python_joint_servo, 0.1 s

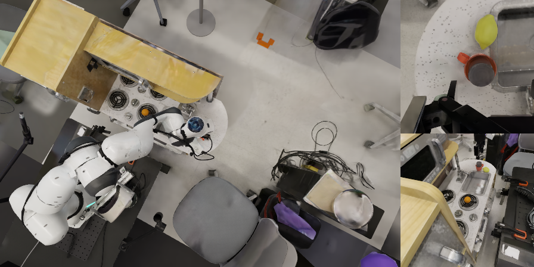R joints -20 56 -13 -87 15 142 -38, 596 -366 126, -2 -2 -100, 2 100 -2, 88. Camera 485 -434 1467, 9 4 -100, 47 -88 1
arm.servo_j([-0.349, 0.969, -0.234, -1.517, 0.259, 2.471, -0.669])
arm.gripper.move(0.088)

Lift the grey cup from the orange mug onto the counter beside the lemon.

arm.servo_j([-0.386, 1.016, -0.206, -1.447, 0.271, 2.457, -0.703])
